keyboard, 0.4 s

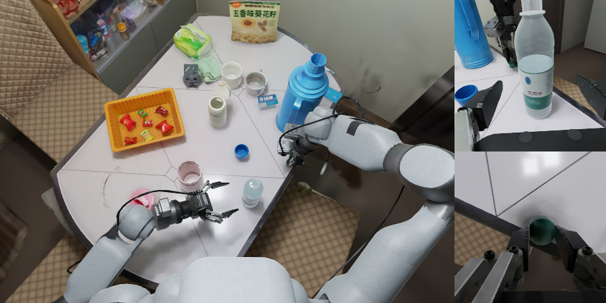R 237 1121 401, -7 100 1, 12 0 99, 30. L 28 1011 248, 90 30 32, 33 0 -94, 82. Camera 1147, 1 93 37, 100 -1 0

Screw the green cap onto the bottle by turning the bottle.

R> a18 r81 s1 i6 q18 l7 x3 L> d42 f14 w13 x1
